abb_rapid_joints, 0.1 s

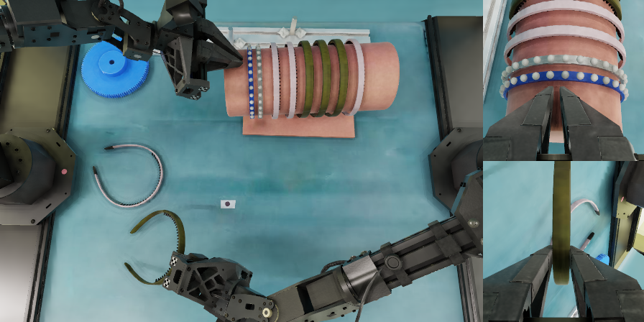R joints 28 35 -8 -63 43 -6, -164 119 102, 30 74 -60, 11 60 79, 12. L joints 28 -5 31 111 -22 -99, 152 25 211, 5 -84 -54, -100 -6 -1, 0. Camera -149 2 690, 26 3 -96, 1 -100 -2
T_ROB_R: MoveAbsJ [28.5,35.1,-8.0,-63.0,42.6,-6.2], vmax, fine, tool0;
T_ROB_R: g_MoveTo 11.5;
T_ROB_L: MoveAbsJ [28.3,-5.4,31.4,111.0,-22.4,-98.9], vmax, fine, tool0;
T_ROB_L: g_MoveTo 0.0;

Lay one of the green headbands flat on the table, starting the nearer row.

T_ROB_R: MoveAbsJ [28.0,41.6,-19.4,-66.4,42.6,-3.6], vmax, fine, tool0;
T_ROB_R: g_MoveTo 0.0;
T_ROB_L: MoveAbsJ [28.6,-4.5,32.1,111.1,-22.9,-98.4], vmax, fine, tool0;
